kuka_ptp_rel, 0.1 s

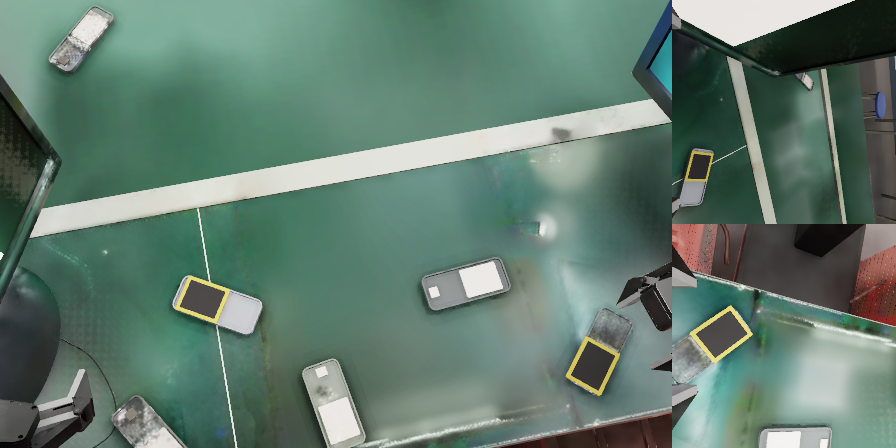R joints 9 -69 16 -105 2 1 69, 300 -334 125, -9 40 -91, 98 20 -1, 72. L joints 22 9 25 -151 -12 69 -50, 363 332 272, 79 -22 -57, -28 -96 -1, 107. Camera 134 69 1131, 34 -7 -94, -19 -98 0

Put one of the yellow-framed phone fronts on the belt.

R: PTP_REL {A1 -3.28, A2 1.82, A3 2.52, A4 2.50, A5 3.31, A6 -3.97, A7 1.98}
R: GRIP(72.0)
